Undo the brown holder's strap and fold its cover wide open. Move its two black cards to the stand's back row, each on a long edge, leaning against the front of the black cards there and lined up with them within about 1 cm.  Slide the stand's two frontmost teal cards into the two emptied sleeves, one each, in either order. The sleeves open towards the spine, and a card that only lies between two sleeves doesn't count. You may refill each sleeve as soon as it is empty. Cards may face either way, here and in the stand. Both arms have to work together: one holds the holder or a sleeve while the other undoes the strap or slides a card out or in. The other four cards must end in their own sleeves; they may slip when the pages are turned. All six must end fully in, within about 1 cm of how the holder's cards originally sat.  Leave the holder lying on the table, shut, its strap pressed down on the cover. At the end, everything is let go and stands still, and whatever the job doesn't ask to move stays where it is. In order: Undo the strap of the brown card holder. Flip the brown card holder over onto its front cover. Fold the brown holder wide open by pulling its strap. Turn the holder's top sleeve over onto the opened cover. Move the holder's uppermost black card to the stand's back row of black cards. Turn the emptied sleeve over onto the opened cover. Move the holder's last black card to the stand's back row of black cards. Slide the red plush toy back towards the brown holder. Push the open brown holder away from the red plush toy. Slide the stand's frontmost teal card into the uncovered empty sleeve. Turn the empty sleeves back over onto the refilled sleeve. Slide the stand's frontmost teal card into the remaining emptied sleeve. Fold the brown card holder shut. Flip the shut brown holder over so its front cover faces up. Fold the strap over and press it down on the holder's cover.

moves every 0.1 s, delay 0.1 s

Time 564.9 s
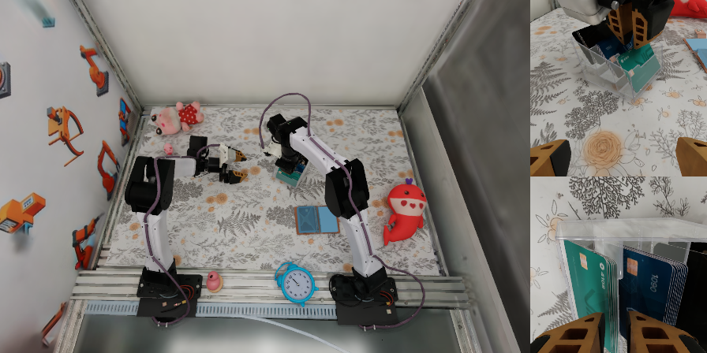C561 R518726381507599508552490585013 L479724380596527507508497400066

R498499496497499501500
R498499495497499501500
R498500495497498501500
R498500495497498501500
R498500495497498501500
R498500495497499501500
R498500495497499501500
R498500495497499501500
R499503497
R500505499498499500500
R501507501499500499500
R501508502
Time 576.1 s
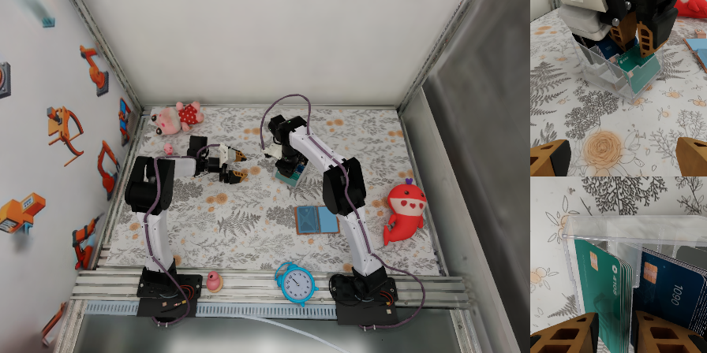C561 R517729378504600497553500585021 L479724380596527507508497400066

R499501493497499501500
R500501495
R501501496
R501501496
R501501496
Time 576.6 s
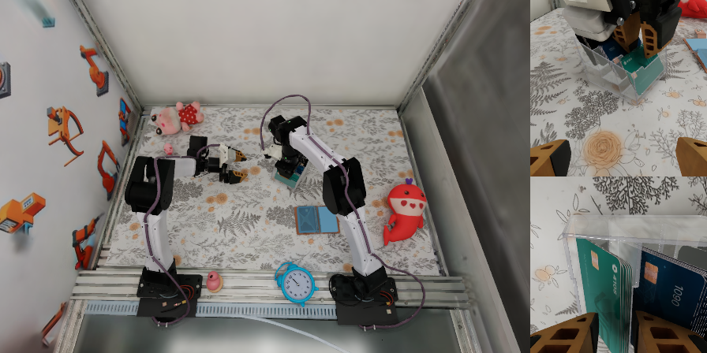C561 R517729378503600496553502585022 L479724380596527507508497400066

R501501496
R501501497
R501502496
R501501496
R501501496
R501501496
R501501496
R500500499
R500498502501500500500
R500497505
R500497506
R500498506502501501493
R501500505502501500493
R501500505502501500495
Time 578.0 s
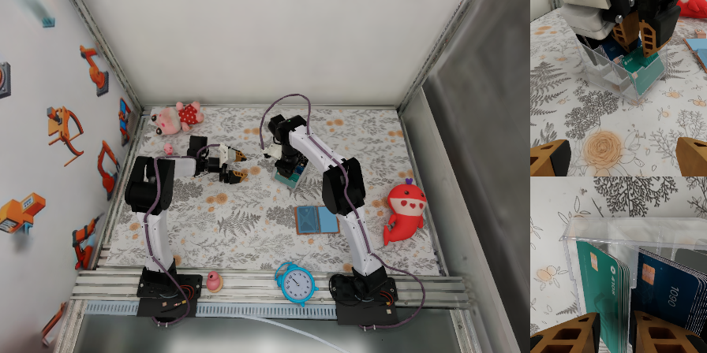C561 R517729378503600496553502585016 L479724380596527507508497400066

R501500505
R501500505
R501500505
R501500505
R501500505
R501500505
R501500505
R501500505
R501500505
R501500505
R501500505
R501500504
R503500504
R504500504501501500500
R504500504
R503500503
R502500502
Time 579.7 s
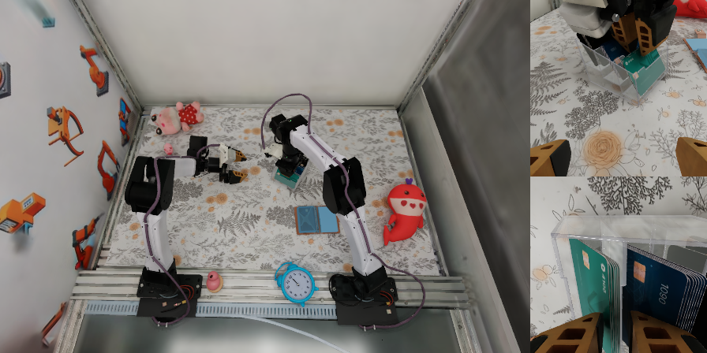C561 R517729378503600496554502584015 L479724380596527507508497400066

R502500502
R502500502
R502500502
R502500502
R502500502
R501500502
R501500502
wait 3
R502494506502501501500
R502489511504502502500
R502486514505502502500
R500483516507502503500
R498484512506501502495
R496488507504500502495
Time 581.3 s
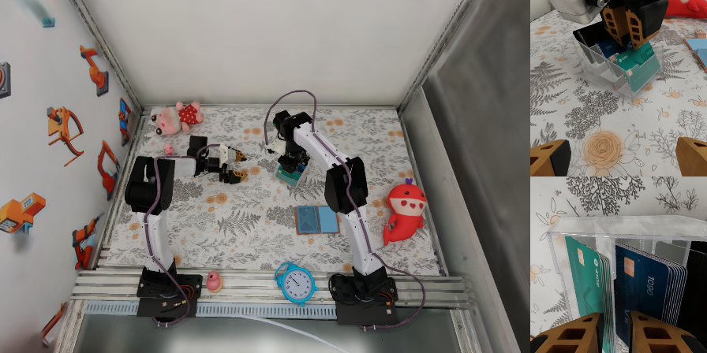C561 R519727382501600498556501583013 L479724380596527507508497400066

R496487505503500502495
R496488503503500501495
R497489502502499501495
R497490501502499501495
R497490501
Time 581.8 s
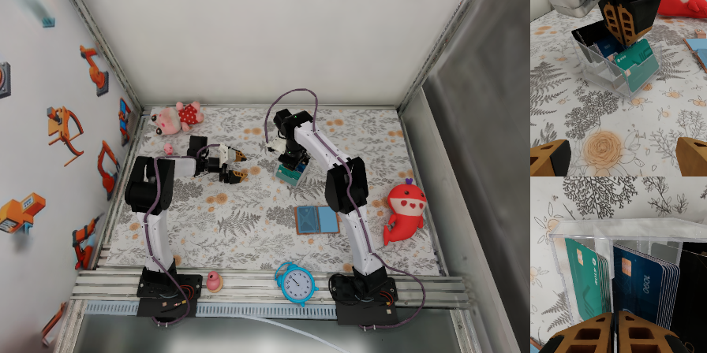C561 R519726382500600499556500583000 L479724380596527507508497400066

R497490501
R497490501
R497490501502500500508
R497490501
R498492500
R499495497
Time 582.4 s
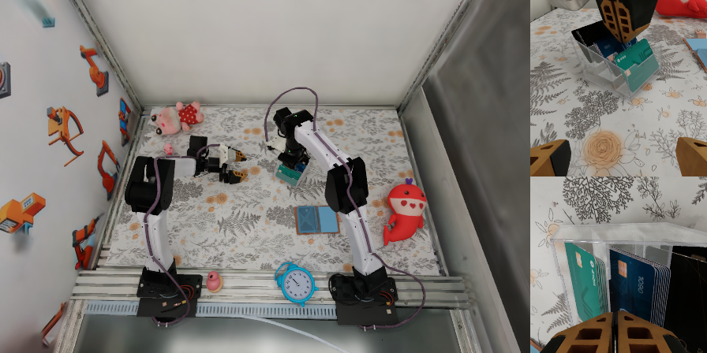C561 R519725384499600501556499583000 L479724380596527507508497400066

R499496497
R499496496
R499496496
R499496496
R499496496
R499496496
R499496496
R499496496
R499496496
R497499495499499499518
R496502494499498499518
R494504494499498499511
R494505495
R495507493498498499500
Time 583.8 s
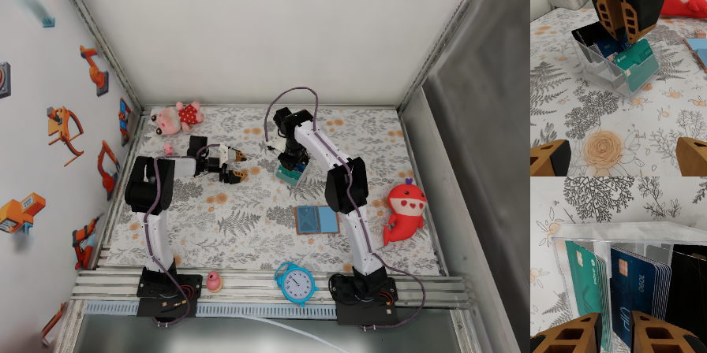C561 R519725383500600501556500583017 L479724380596527507508497400066

R497509492498498498500
R499512491497499498500
R500513491496499498500
R498510493498499498500
R497508495
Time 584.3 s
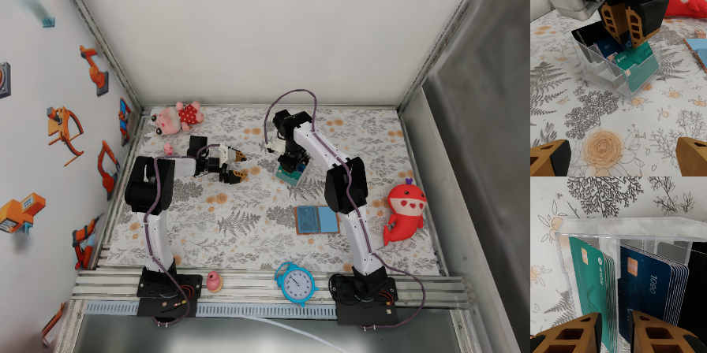C561 R519726382501600499556501583017 L479724380596527507508497400066

R497508495
R497507496
R497506497
R497506497
R497505497
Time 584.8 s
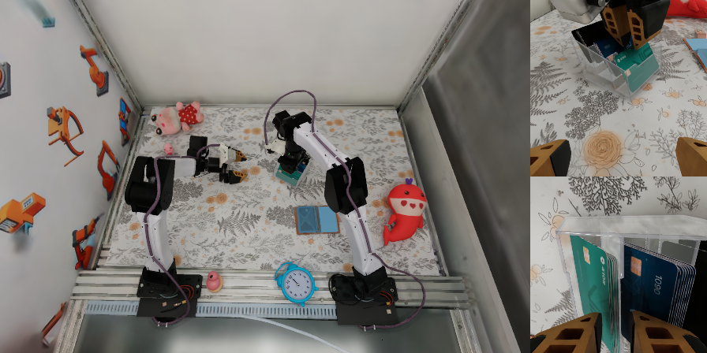C561 R519727381501600498556501583017 L479724380596527507508497400066

R498505498
R498505498
R497504499
R498504499
R498504499
R498504499
R498504499
R498504499
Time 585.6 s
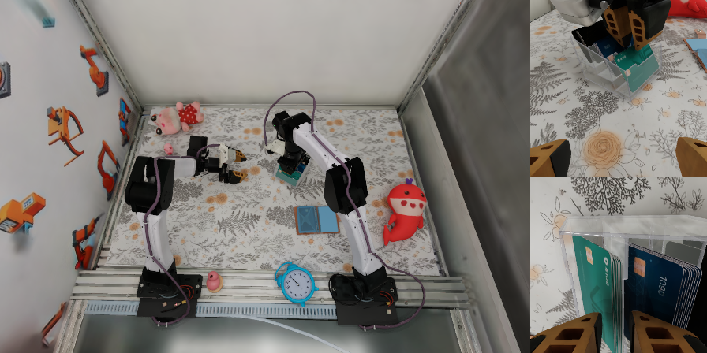C561 R519727380501600497556501583017 L479724380596527507508497400066

R498503500
R498502501
R499502501
hold
hold
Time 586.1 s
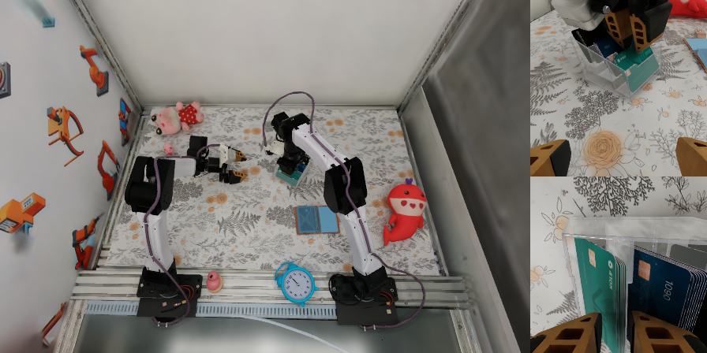C561 R518728380502600498555501583017 L479724380596527507508497400066

R499501497499499500500
R498501494498497499500
R498501493498497499500
R497501490497496499500
R496500488496495499500
R497500488496495499500
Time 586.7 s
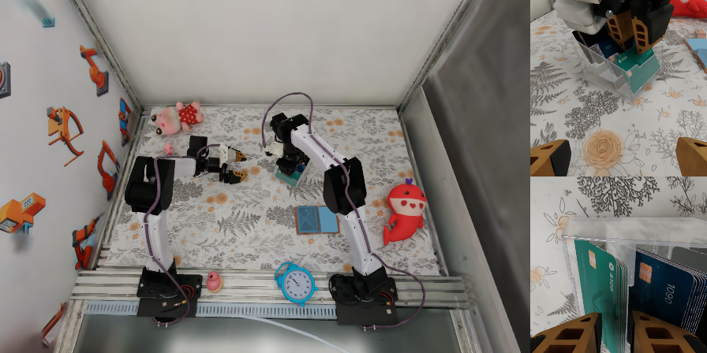C561 R518728379503600497554501584017 L479724380596527507508497400066

R498499490496495499500
R500499491496496499500
R501499492496497499500
R502499492496497499500
R502499492496497499500
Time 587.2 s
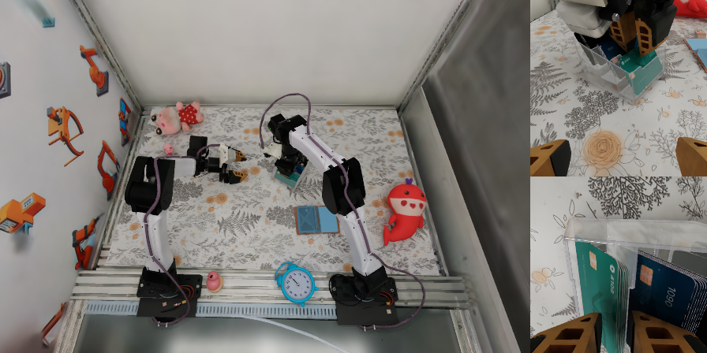C561 R517728379503600498552500585017 L479724380596527507508497400066

R501499492496497499500
R501499492496498499500
R502499492496498499500
R501499492496498499500
R502499492496498499500
R501499492496498499500
R501499492496498499500
R502499492496498499500
R501497495498498500500
R500494498500497500500
R500494498
R500494498
R500494498
R500494498
R500494498
R500495498
R499495498
R500495498
R500495498
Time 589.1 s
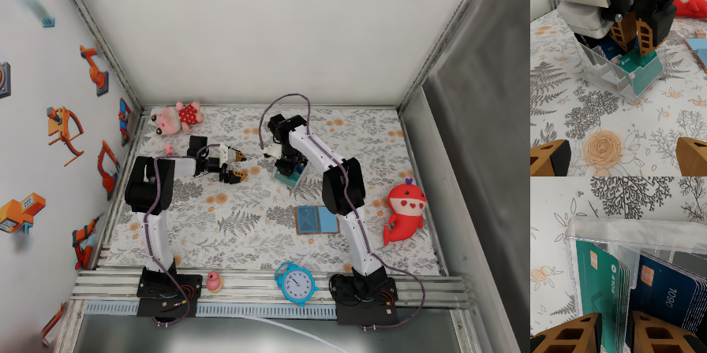C561 R517728379503600498550500586017 L479724380596527507508497400066

R500495498
R500495498
R500495498
R500495498
R500491500501501501500
R500487502503502501500
R500488502503502501500
R500488502503502501500
R500488502503502501500
R499488502503502502500
R499488502503502502500
R500488502503502502500
R500489502502502501500
R500490502502502501500
R500494501
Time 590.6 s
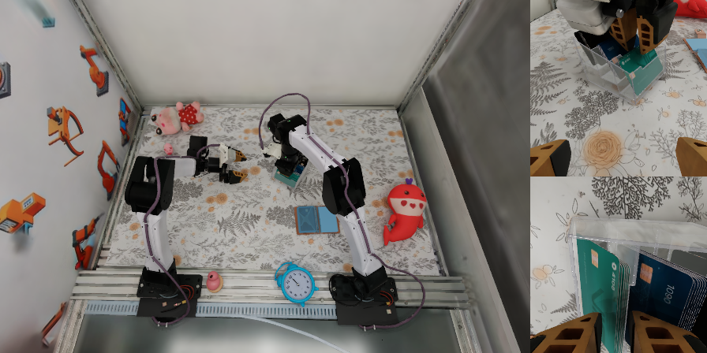C561 R517727379504600498550500587017 L479724380596527507508497400066

R500497502501502501500
R500499502
R500499502
R500499502
R500498502
R500498502
R500499502
R500499502
R500499502
R500499502
R500499502
R500499502
hold
R500498501
R500498501
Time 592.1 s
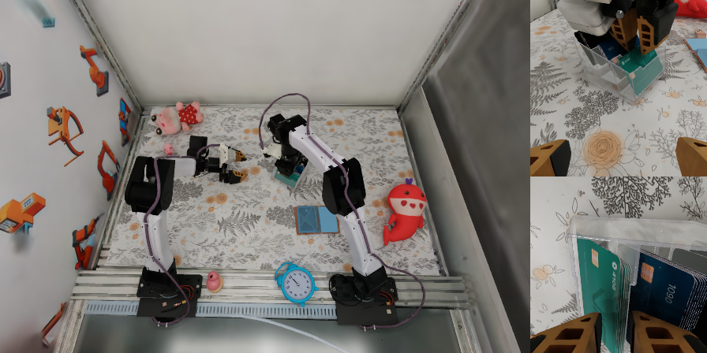C561 R517728379504600498551500586017 L479724380596527507508497400066

R500497501
R500497501
R500497501
R500493497500499499500
R499490493499499499500
R498488491
R497487489
R496487488499498499500
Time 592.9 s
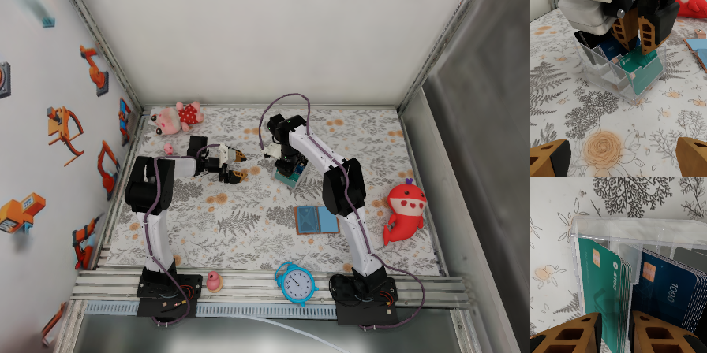C561 R516727378504600498551500586017 L479724380596527507508497400066

R496489488
R497493488498499498500
R498495489497500498500
R499498492497500498500
R499500496
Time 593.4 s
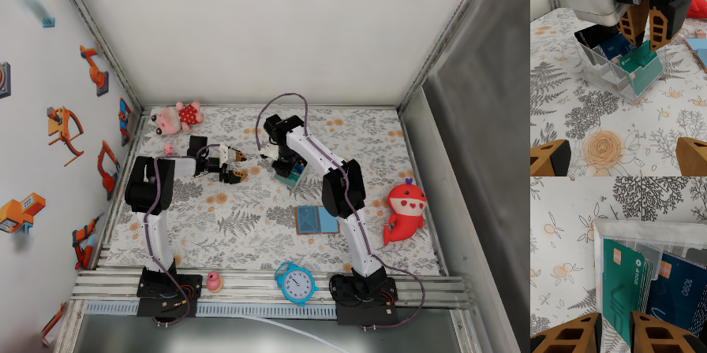C561 R514725376504600498550500586017 L479724380596527507508497400066

R498503500499499499500
R497504501
R498504500
R498504500
R498504500
R498504500
R498504500
R498504500
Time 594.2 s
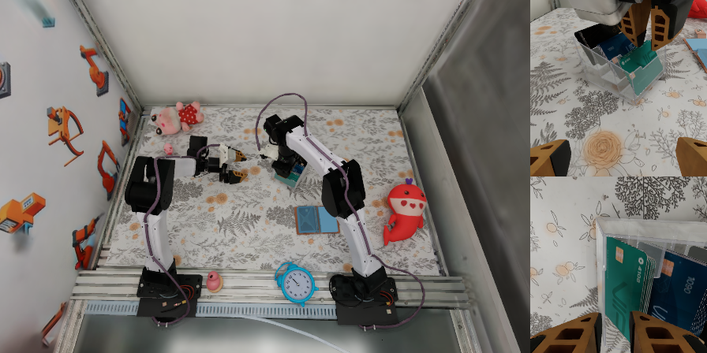C561 R514724376503600499550499586017 L479724380596527507508497400066

R498505500
R500507498
R502508497
R503509497497500498500
R503509497498500498500
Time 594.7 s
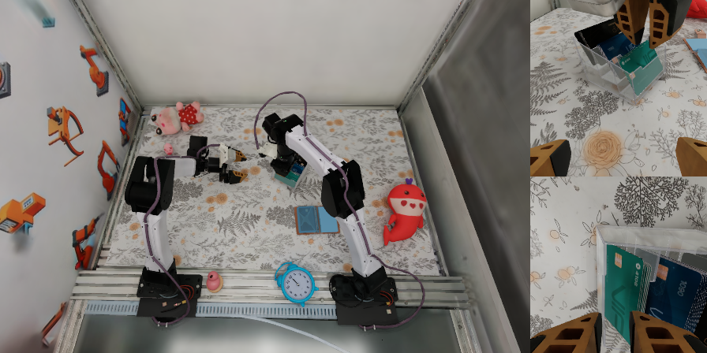C561 R513723377502600500550499587017 L479724380596527507508497400066

R503509497498500498500
R503509497497500498500
R505507499502501496500
R506506501506502494500
R507504503510502493505
R507496507514503493505
R506486512519503495505
R506479515521504496500
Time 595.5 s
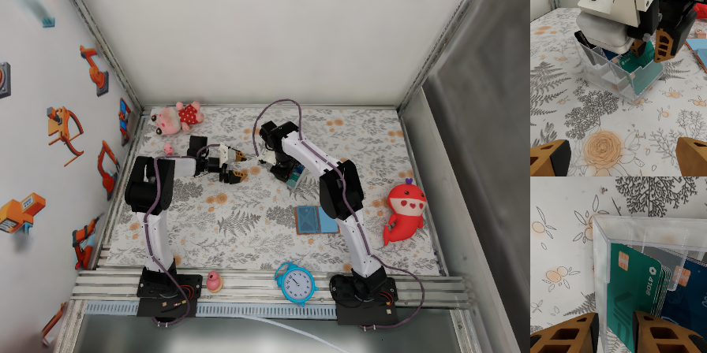C561 R515728375513599505549490586022 L479724380596527507508497400066

R506479516522504496500
R506481517522504496500
R505488515517504497500
R504491514512503499500
R503493513509503501500
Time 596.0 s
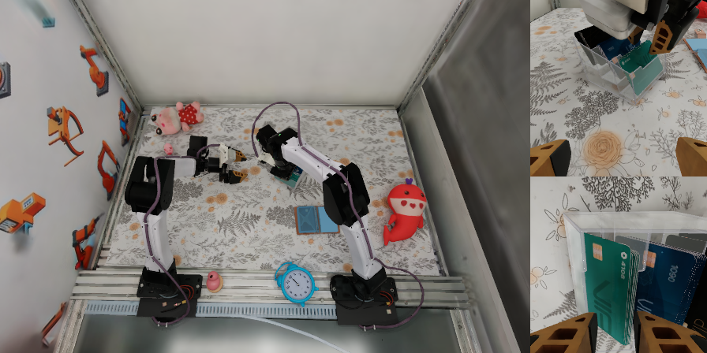C561 R516725377519596520550473582023 L479724380596527507508497400066

R503495511507502501500
R504495508506502501500
R504495506505502500500
R505495505504502500500
R505494505504502500500
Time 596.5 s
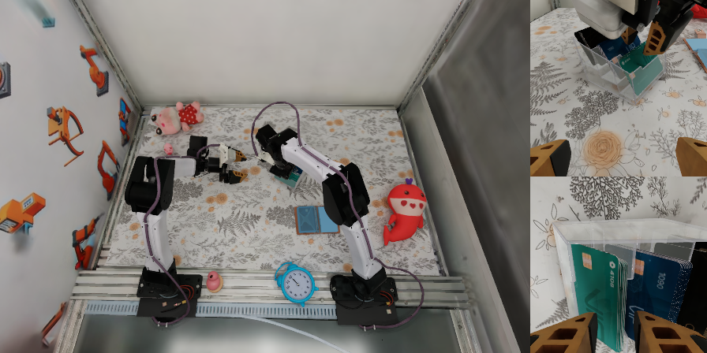C561 R516726379519595523550470582023 L479724380596527507508497400066

R504494505504502501500
R504494505504502501500
R504495505504502501500
R504494505504502501500
R504494505504502500500
R504494504504502500500
R504494504504502500500
R504495505504502501500
R504494505504502501500
R504495504503502501500
R504495504503502501500
R504495504503502501500
R504495504504502501500
R504494504504502501500
R504494504503501500500
R504492505503501501500
R504492505504501501500
R503492505504501501500
R503492504504501501500
R504492504503501500500
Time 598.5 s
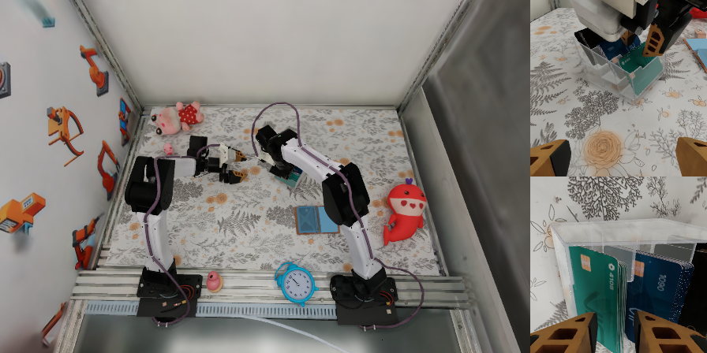C561 R516726379519595523550470581023 L479724380596527507508497400066

R504492504503501500500
R504492504503501500500
R503492505504501501500
R503492505504501501500
R503492504503501501500
R503493503
R503493503
R503493502
R503493502
R503493503
R503493502
R504495503502501500500
R505498503501501500500
R505500504
R506499504500502500500
R507499505
R507499505
R505499506
R504499505
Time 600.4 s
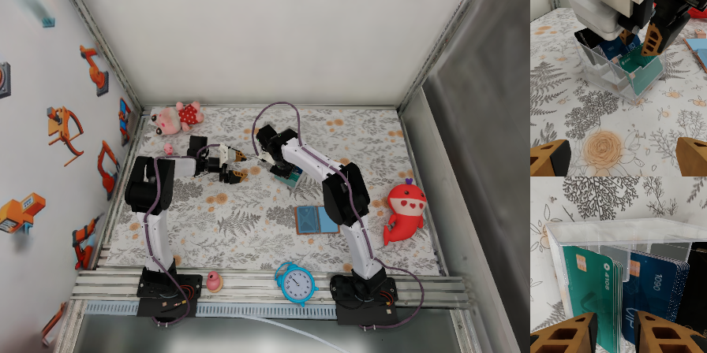C561 R516726380520595524551470581023 L479724380596527507508497400066

R504499505
R504499505
R504499505
R504499505
R504499505
R503499504
R501499503
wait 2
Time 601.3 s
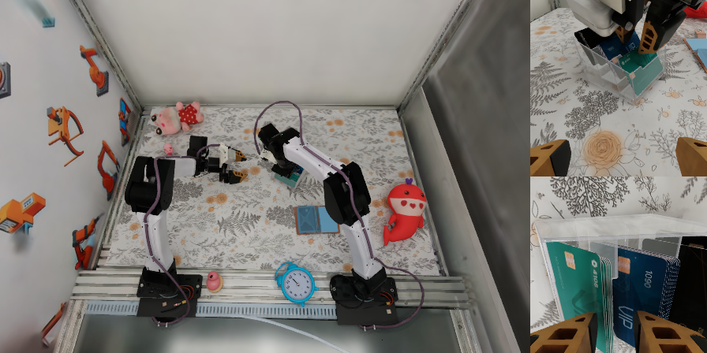C561 R518726381520595524552469580023 L479724380596527507508497400066

hold
hold
R501501501
R502502500
R502502500
R503502499
R503502499
R502502498
R502502498
R502502498
R502502498
R502502498
R502502498
R502502498
R502502498
R502501499
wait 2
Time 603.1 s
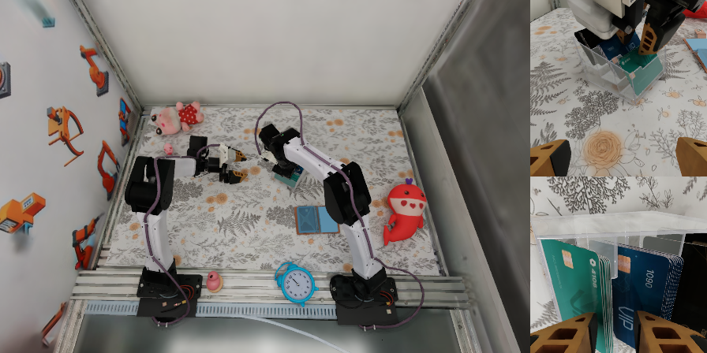C561 R518727380520595523552470580023 L479724380596527507508497400066

hold
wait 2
R500499500500500500483
R500498500500500500483
R500498500500501500491
hold
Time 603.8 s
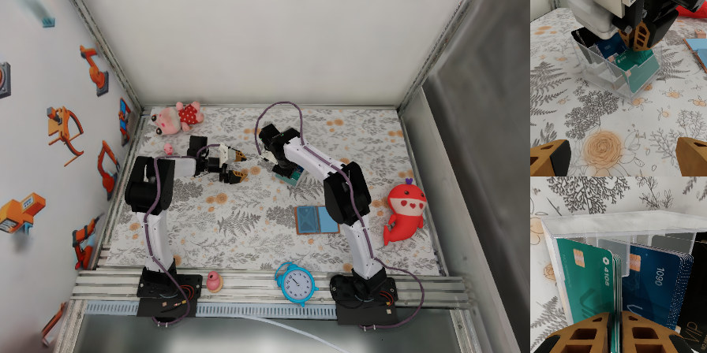C561 R518727380520595523552470580004 L479724380596527507508497400066

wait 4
R499499501
R499499501
R499499501
R499499501
R499499501
R499499501
R499499501
hold
hold
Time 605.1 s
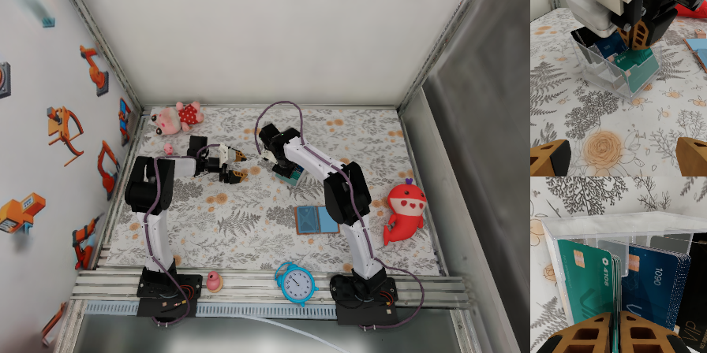C561 R518726381520595524552469580003 L479724380596527507508497400066

hold
hold
hold
R500501499500499499515
R500501499500499499515
R500501499500499499509
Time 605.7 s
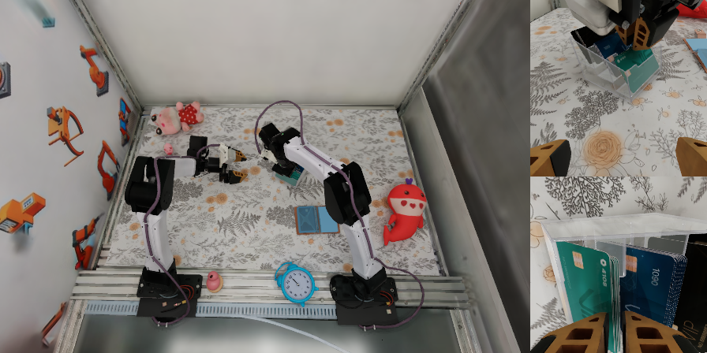C561 R518726381520595524553469579016 L479724380596527507508497400066

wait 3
R501503498
R501505497498500499500
R501505497
R501505497
R501505497
R501505497
R501505497
R501504497
R501505497
R501504498
R501504498
R501504498
R500504498
R500504498
R500504498
R500505497
R500507497498499499500
R500506497
R501506497
R501506497
R501506497
R501506497
R501506497
R500506497
R500506497
R501506497
R501506497
R501506497
R501506497
R501506497
R501507496
R502508496
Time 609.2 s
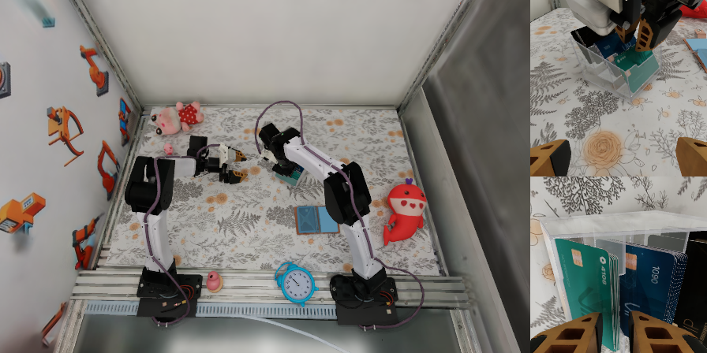C561 R519726381521595523552469579016 L479724380596527507508497400066

R502507497
R500504499
R498502500
R498501501
R499501501
R499501501
R498501501
R498501501
R498501501
R499501501
R499501501
R499501501
R498501501
R498501501500500500495
R498501501500500500495
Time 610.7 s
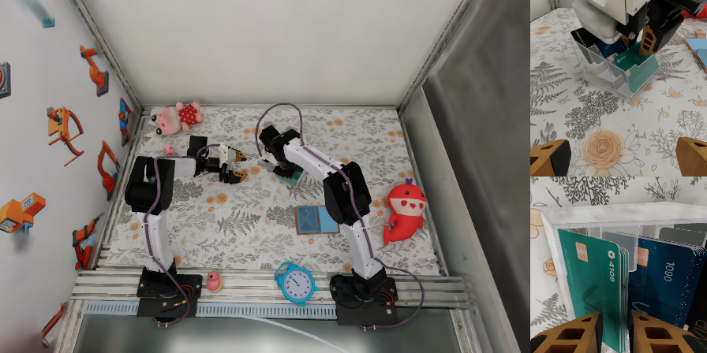C561 R519728379522595522552470580016 L479724380596527507508497400066

R499501501500500500495
R499501501500500500495
R499501502500500500495
R499501501500500501495
R499501501500500501495
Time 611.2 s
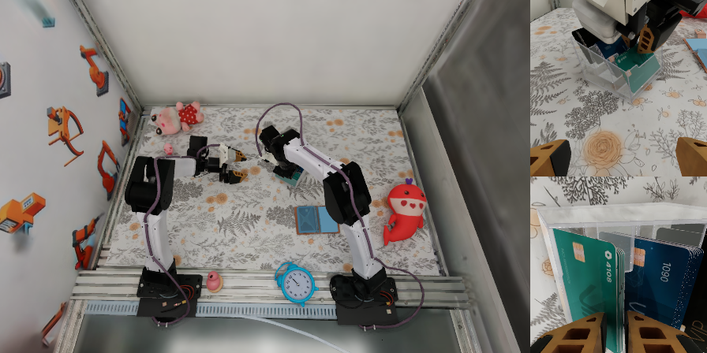C561 R520728379522595522552470580011 L479724380596527507508497400066

R498501501500500500495
R498501501500500500508
R498501501
R499501501
R499501501
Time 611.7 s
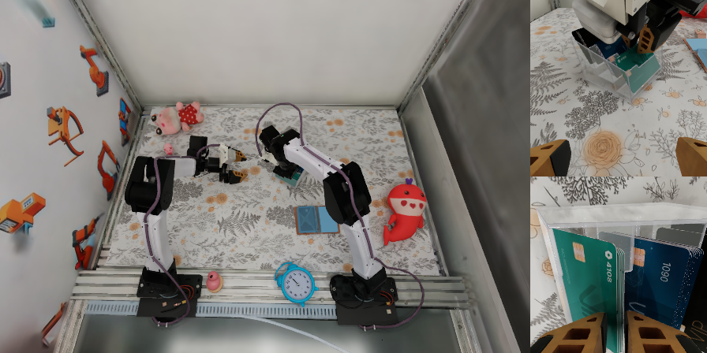C561 R520728379522595522552470580011 L479724380596527507508497400066

R499501501
R499501501
R499501501
R499501501
R499501501
R499501501
R499501501
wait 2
R499497501501500501500
R498494502
R498492502502500501500
R498490502
R499491502
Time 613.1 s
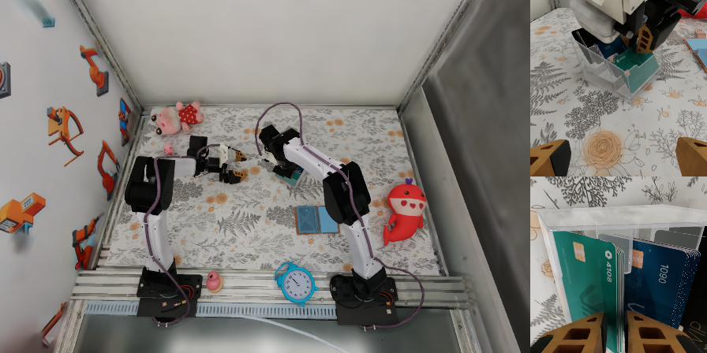C561 R519727380522595522552470580011 L479724380596527507508497400066

R499491502
R499492501
R499493500
R500493500
R500493500
R500493500
R500493500
R500493500
R500493500
R500493500
R500493500
R500494500
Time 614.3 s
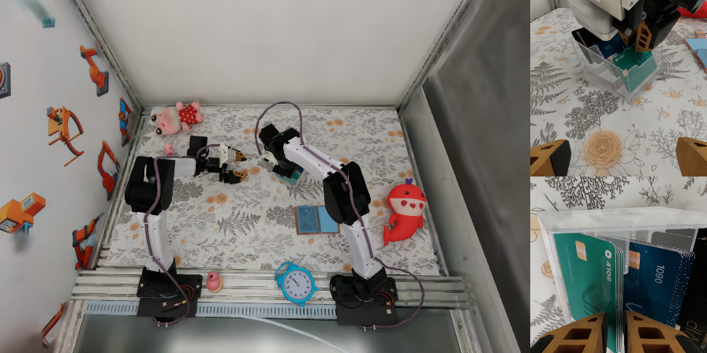C561 R519727380522595522552469580010 L479724380596527507508497400066

R500495500
R499495500
R499495500
R499495500
R499495500
R499495501
R499495501
R500495501
R500496500
R500497500
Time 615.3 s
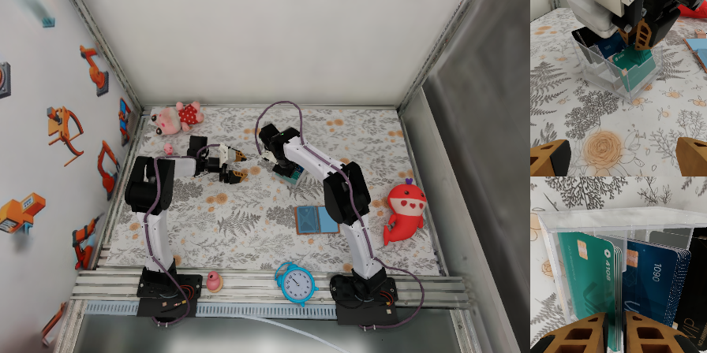C561 R519726380522595522552469580009 L479724380596527507508497400066

R500497500
R500497500
R500497500
R500497500
R500497500
R500497500
R500497500
R500497500
R498495502502500501507
R497492504503500502500
R497492504503500502500
R497493503503500502500
R497493504503500502500
R497493503502500502500
R498494503
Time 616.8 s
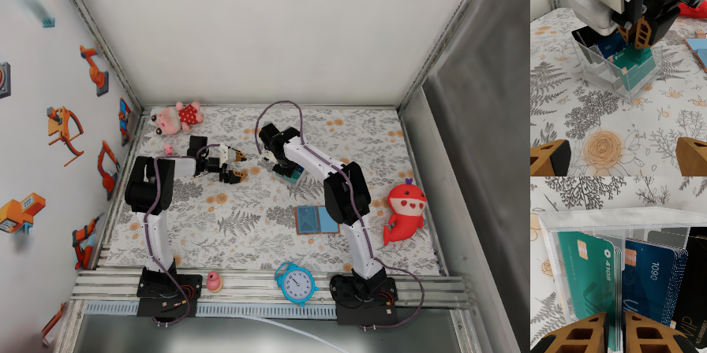C561 R519726380521595523552469580008 L479724380596527507508497400066

R497494503
R497494503
R497494503
R497494503
R497494503
R497495503
R497495503
R498495503
R498496503
R498496503
R498497503
R498497503
R498497502
R498497503
R498497502
R498497502
R498497503
R498497502
R498497502
R498497502
R498498502
R498498499498499504500
R498499496495499507500
R498500495494499507500
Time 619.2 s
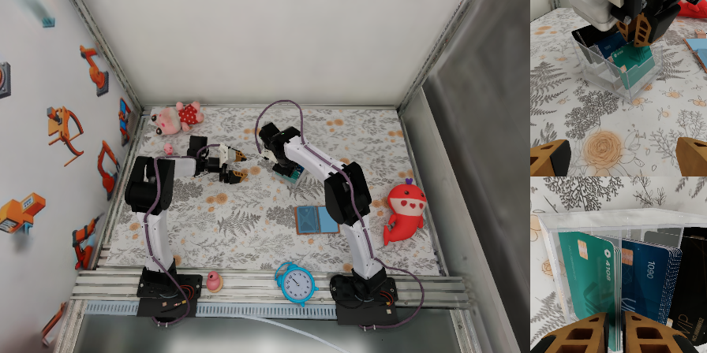C561 R518725380520595523552470580008 L479724380596527507508497400066

R498501494491498509500
R500503494487499509500
R502503496488499508500
R502505497490499506507
R503513494490498503500
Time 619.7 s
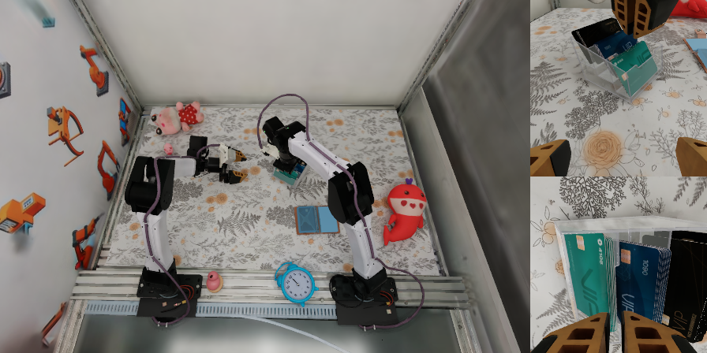C561 R518721381511597519556478580006 L479724380596527507508497400066

R503515494490498501500
R503515495492498501507
R503516497492498500500
R504519496492498500500
R504519496492498500507
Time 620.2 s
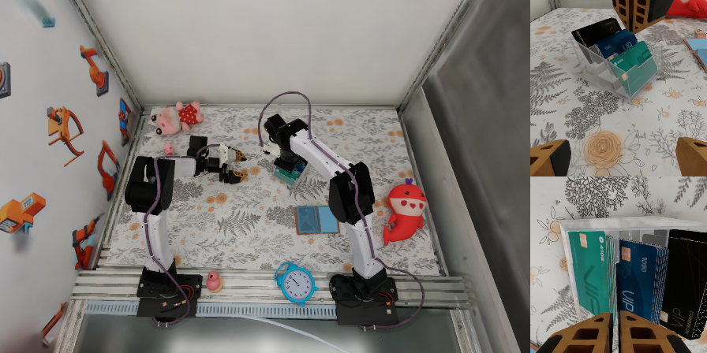C561 R517720381509598518555480581003 L479724380596527507508497400066

R503519496492499500500
R503519496493499500500
R503519496493499499507
R503519496493499499500
R503519496493499500500
R503519496493499500500
R503519496493499499500
R503519496493499499500
R503519496493499499500
R497512494489499502540
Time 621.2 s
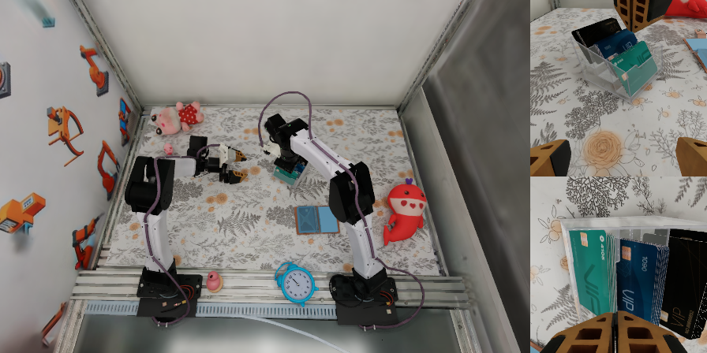C561 R518720380509598517555481581000 L479724380596527507508497400066

R492506491486499504540
R491508490485499505534
R495516486484499504512
R499524484483499502518
R500527485483499502513
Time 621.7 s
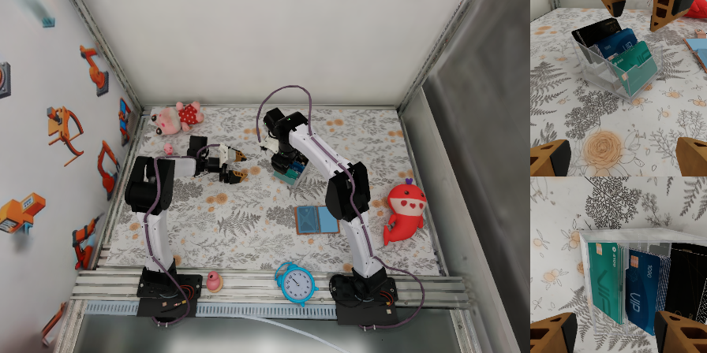C561 R514718380503599510555490583056 L479724380596527507508497400066

R500524489487499502507
R501520491490499501500
R501517493492499501500
R502517494492499500500
R502517494493499500500
